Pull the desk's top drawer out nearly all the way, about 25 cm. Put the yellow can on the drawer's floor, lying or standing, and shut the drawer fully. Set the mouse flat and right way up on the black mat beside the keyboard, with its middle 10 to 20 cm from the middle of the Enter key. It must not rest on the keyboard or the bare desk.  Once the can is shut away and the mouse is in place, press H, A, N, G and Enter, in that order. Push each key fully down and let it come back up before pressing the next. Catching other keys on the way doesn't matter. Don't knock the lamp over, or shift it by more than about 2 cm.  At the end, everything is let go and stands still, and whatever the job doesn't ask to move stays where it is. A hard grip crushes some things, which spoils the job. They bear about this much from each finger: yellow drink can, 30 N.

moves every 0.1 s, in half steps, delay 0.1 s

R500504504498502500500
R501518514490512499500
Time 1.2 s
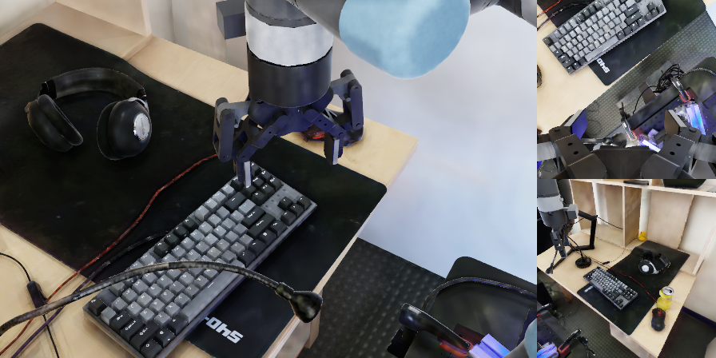C547 R505630376502600500595498533085

R503538528478524496500
R509562549464542494500
R515586568451562491500
R525608587435580491500
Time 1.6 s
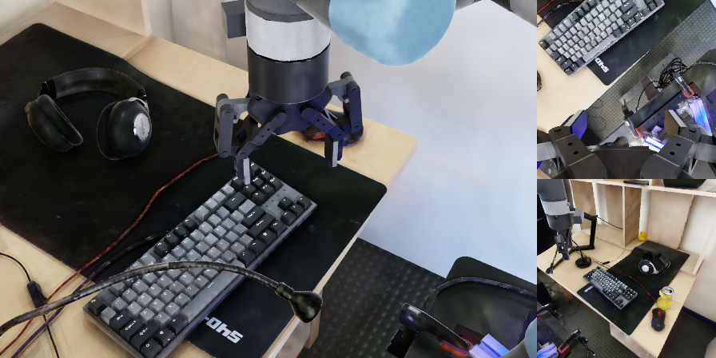C547 R505634380502600493597499524085

R536626600421598490500
R551640614408614491500
R564648623396628491500
R579652631388642493500
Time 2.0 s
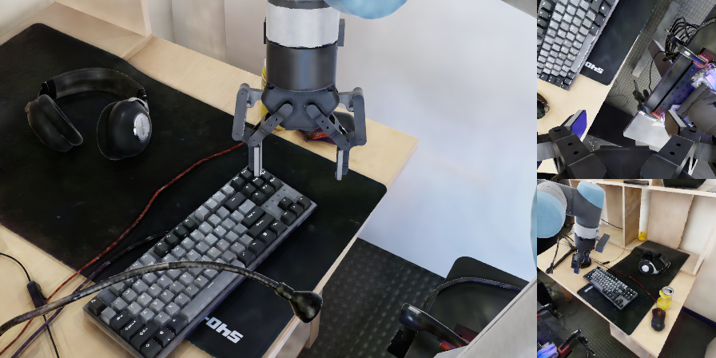C547 R509648391498593463599497487085

R595652636378650494500
R610650640370658497500
R626648642363660500500
R642644641359660506500
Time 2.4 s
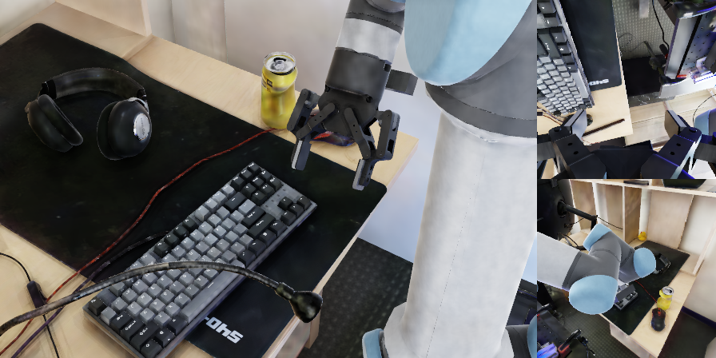C547 R519667408466566433574475438085

R657642639356656511500
R624608603390618513500
R635606596391614519500
R644608589391608525500
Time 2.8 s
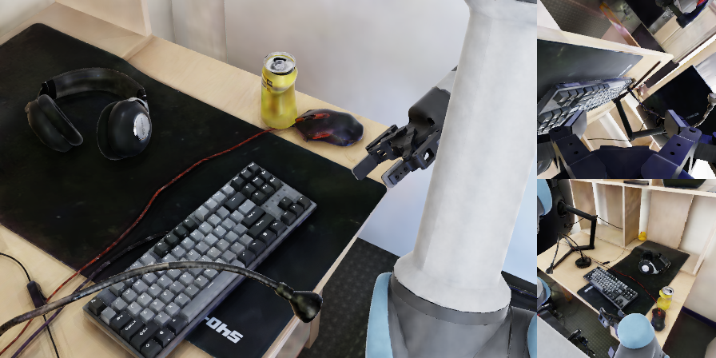C547 R536683424423528442531437429085

R658614587386610531500
R669620580383610538500
R668620566389602543500
R658614550399590544500
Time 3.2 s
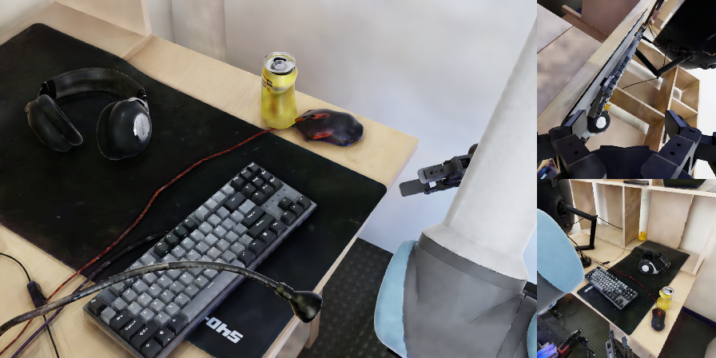C547 R554696435403499477512412455085

R639602536415576544500
R614584524432560537500
R583562515451544529500
R552540507468528519500
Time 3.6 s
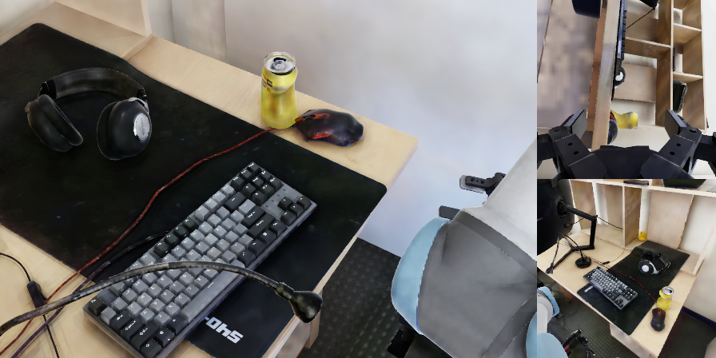C547 R571709440403480514518403485085

R530522503481516512500
R514512501489508507500
R506506499496504504500
hold
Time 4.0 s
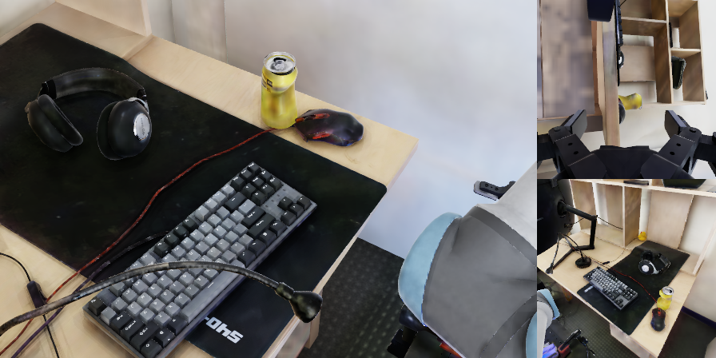C547 R576713441406476525522403493085

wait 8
R495502506
R482508518502500504500
R464518537505500511500
R438534558507500515500
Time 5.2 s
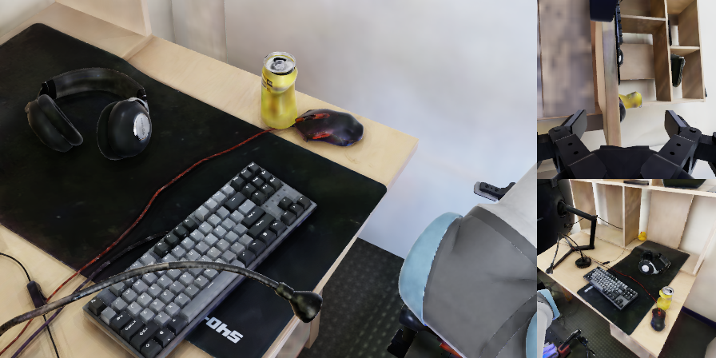C547 R575713441407475526524403493085

R412552575508500517500
R385570587506500517500
R360588588505502515500
R343602582503500510500
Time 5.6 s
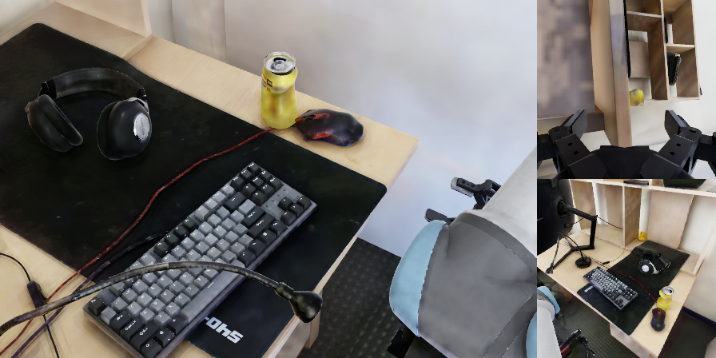C547 R564720451409467525531406490085

R334610571499500506500
R337610556
R353600537496498500500
R385580522
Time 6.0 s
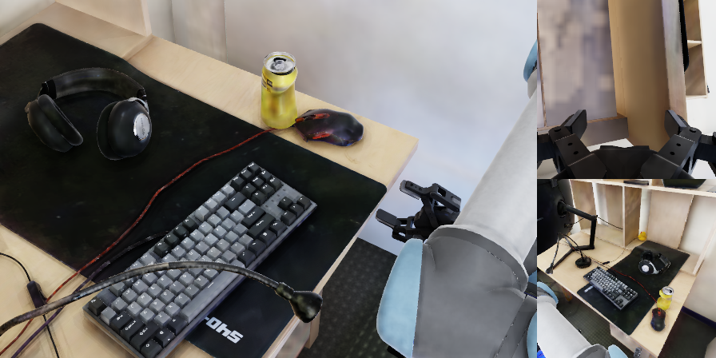C547 R548731458410464526534407489085

R422554512
R453532505
R476518504
R488508501
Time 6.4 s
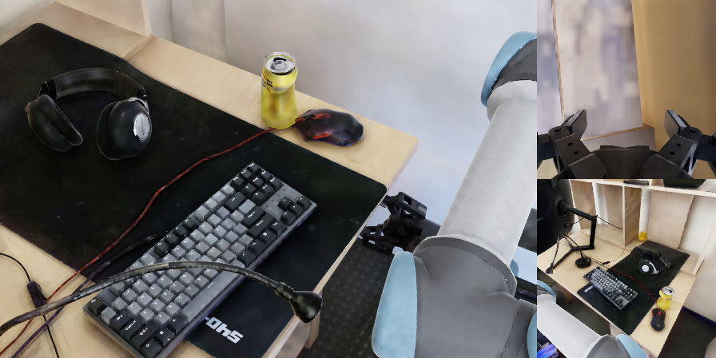C547 R537738460410465526534406491085

R494504501
R496502502
hold
hold
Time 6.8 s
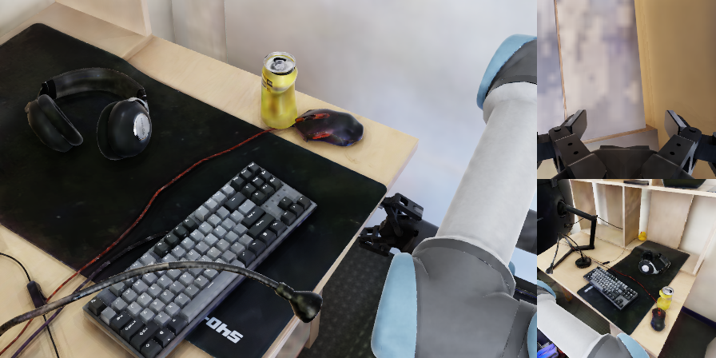C547 R536739461410465526533406491085

hold
hold
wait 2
R494490503500500500460
R487482507500500500460
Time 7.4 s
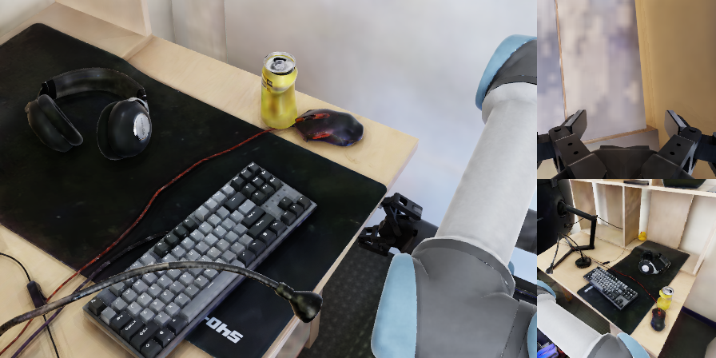C547 R535739461410465525533406491085

R481472510500500498460
R476466514
R474462515500500498463
R474458517500500500478
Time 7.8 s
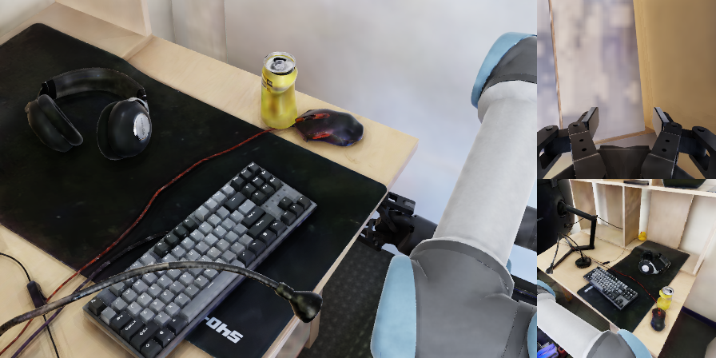C547 R533737461410466526533406491053

R474458517502500500493
R478462516502500500493
R478464516
R476464516
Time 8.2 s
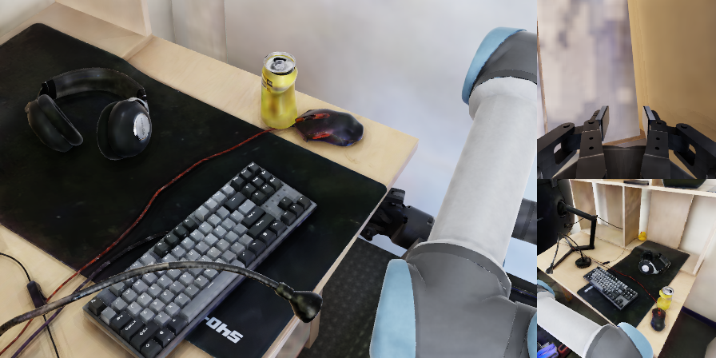C547 R530732463410466526533406491038

R474466517
R472468519
R468474523
R465478525
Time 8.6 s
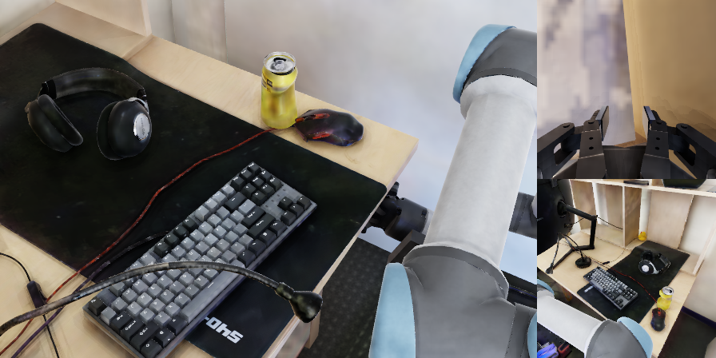C547 R527729465410466525533406491038

R465482525
R463488524
R470492519
R476494516
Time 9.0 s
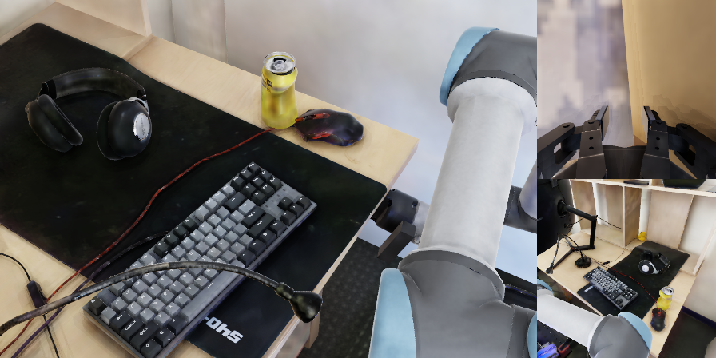C547 R523727468410466525533406491038

R481496512
R485498509
R487500507
R489500505
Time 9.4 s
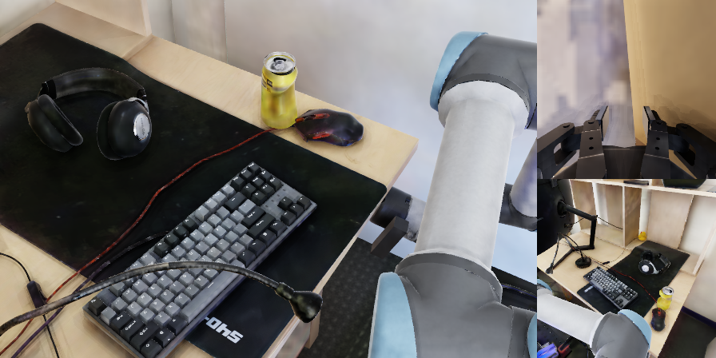C547 R520726469410466525533406491038

R487500507
R485498511
R481498512
R478498514
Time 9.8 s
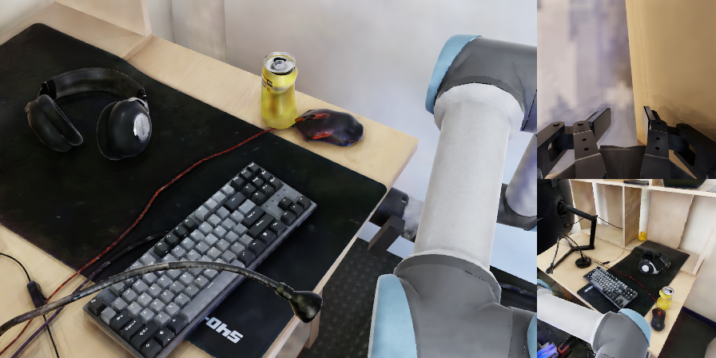C547 R519726470410466525533406491038

R481498512
R483498512
R487500509
R491500505
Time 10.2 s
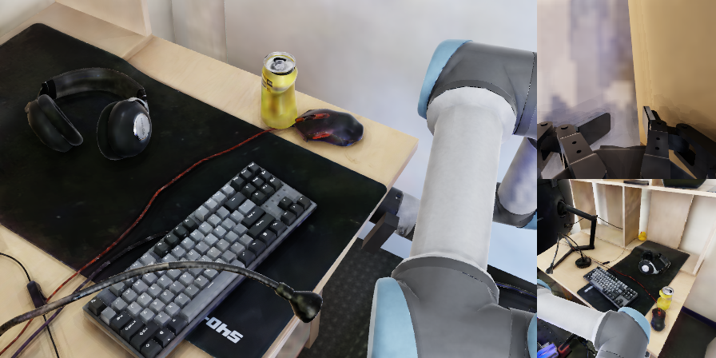C547 R517726472410466525533406491038

R496504504
R498510502
R498514500
R500516500
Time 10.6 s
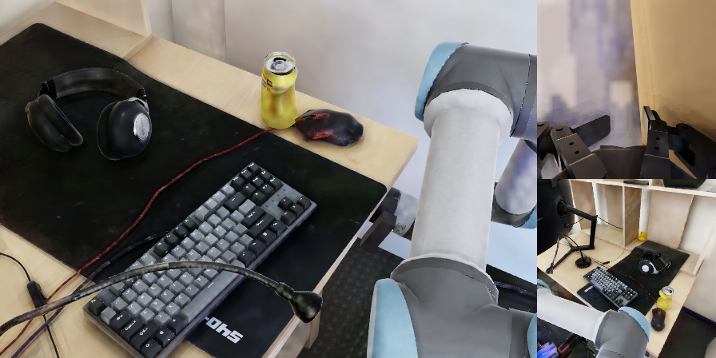C547 R516726472410466525533406491038

R504512496
R511510491
R522510486
R530510481
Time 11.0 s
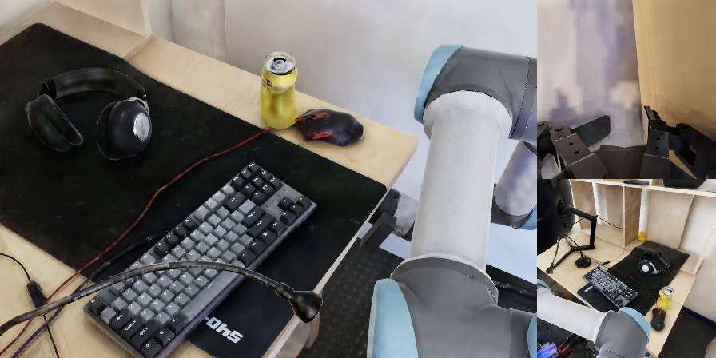C547 R516727472410465525534406490039

R536510478
R541510474
R543508474
R543508472
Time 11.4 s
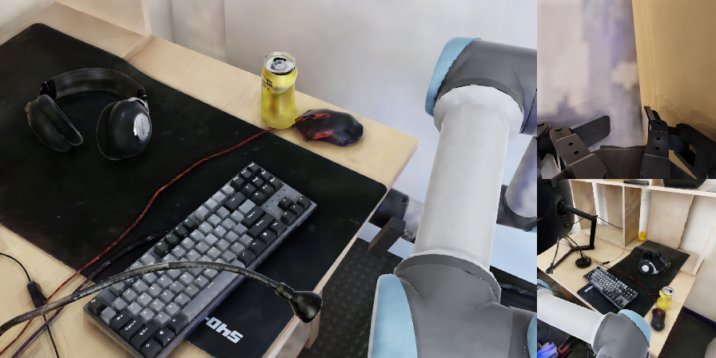C547 R520727469410465525534406491039

R543508472
R539508476
R537508476
R537508476
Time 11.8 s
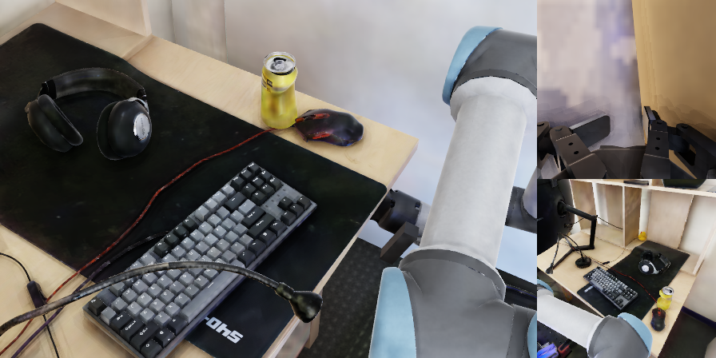C547 R525727466410465525534406491039

R539508476
R541508474
R541508474
R543508474
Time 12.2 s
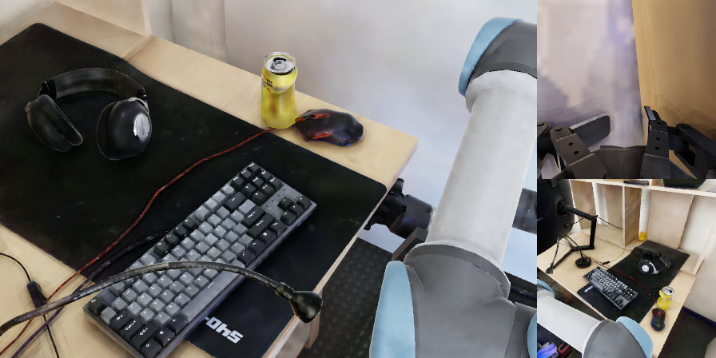C547 R530727464410465525534406491039

R543508474
R536508478
R536508478
R539508476
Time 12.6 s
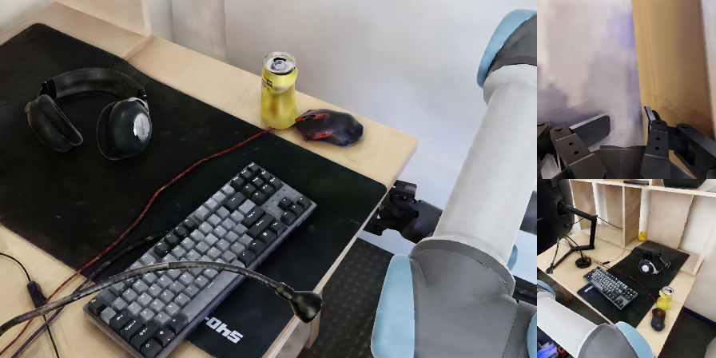C547 R535727461410465525534406491039

R541508476
R541508474
R541508474
R543508474
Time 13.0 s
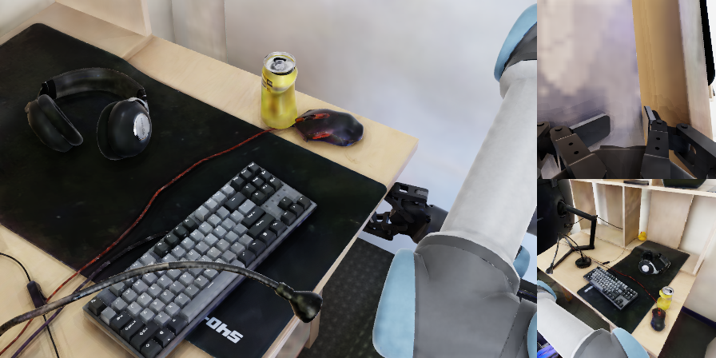C547 R540727458410465525534406491039

R543508474
R536508478
R536508478
R538508478
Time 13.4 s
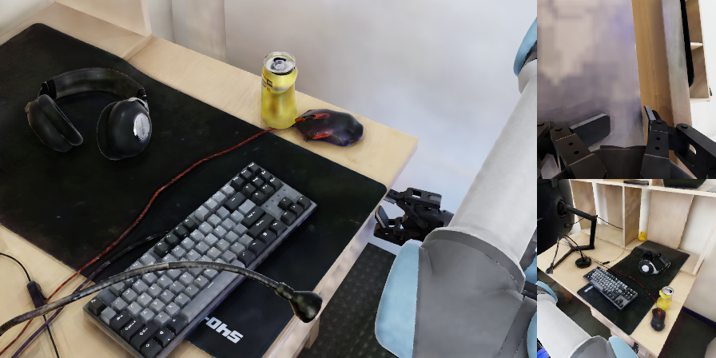C547 R544727455410465525534406491039

R541508476
R541508474
R543508474
R543508474
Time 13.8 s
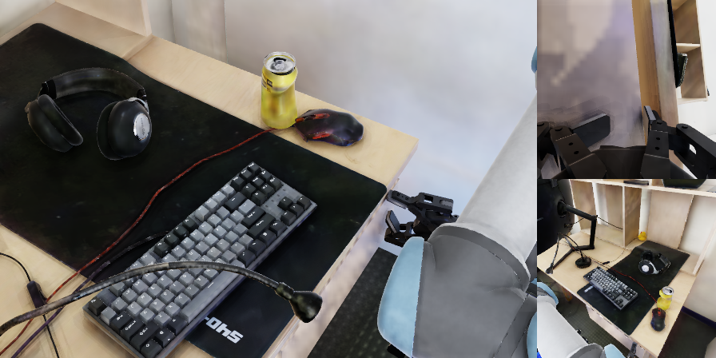C547 R549727452410465525534406491039

R543508474
R538508478
R538508478
R538508478
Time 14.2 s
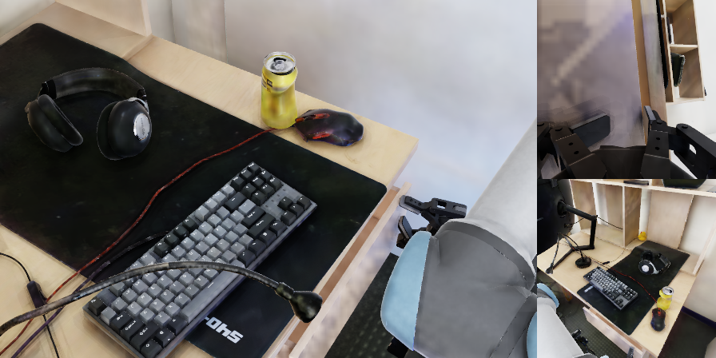C547 R555727449410465525534406491039

R541508476
R541508476
R543508474
R543508474
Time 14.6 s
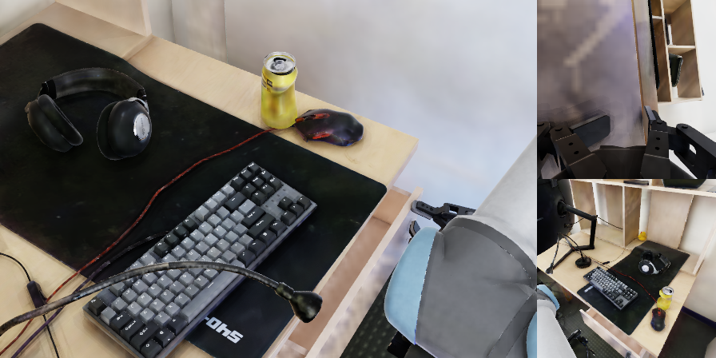C547 R559727446410465525534406491039

R543508474
R538508478
R538508478
R538508478
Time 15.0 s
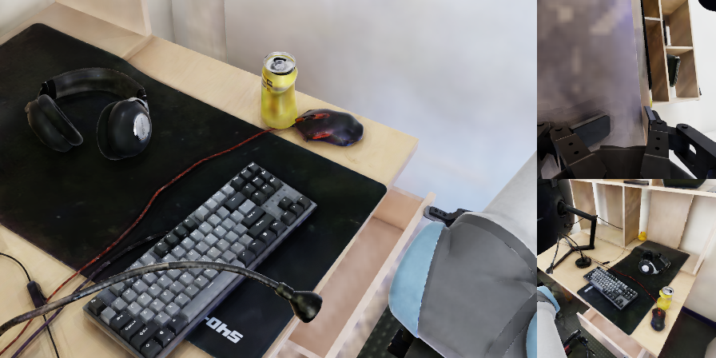C547 R564727443410465525534406491039

R541508476
R543508474
R545508474
R541508476
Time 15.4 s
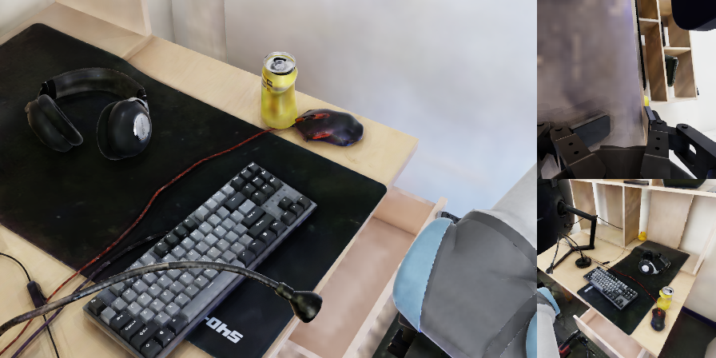C547 R569727440410465525534406491039

R530508483
R519508488
R513500493
R506492497
